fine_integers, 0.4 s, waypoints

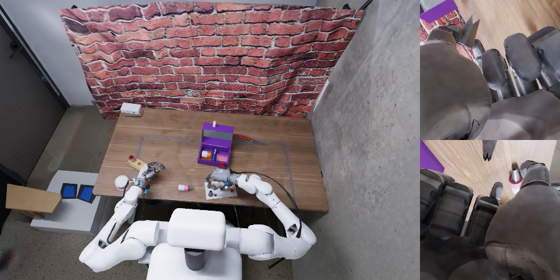R 387 -25 113, -4 26 -96, -79 -60 -14, 33, tips -62 -142 234, -57 -183 234, -28 -144 134, -8 -148 132, 10 -153 129. L 487 291 104, 41 -88 -24, 68 47 -57, 17, tips -64 152 217, -65 180 218, -32 146 135, -10 144 129, 6 152 117. Camera -191 -40 1440, 56 3 -83, 8 -100 2
38671,-2537,11345,-26166,12695,2177,3297,-6160,-14247,23410,-5745,-18307,23425,-2838,-14444,13384,-814,-14827,13224,1035,-15316,12937,48652,29050,10436,5034,19336,-12098,1717,-6413,15235,21656,-6506,17998,21773,-3239,14566,13452,-1022,14393,12915,591,15162,11714

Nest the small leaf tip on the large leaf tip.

41055,-3451,14393,-21994,13300,6169,3590,-6151,-14264,23406,-5744,-18304,23424,-2838,-14445,13384,-814,-14827,13224,1035,-15316,12937,47516,20885,13623,924,17495,-15730,0,-6419,15222,21661,-6504,17998,21773,-3240,14569,13444,-1021,14391,12920,591,15162,11714
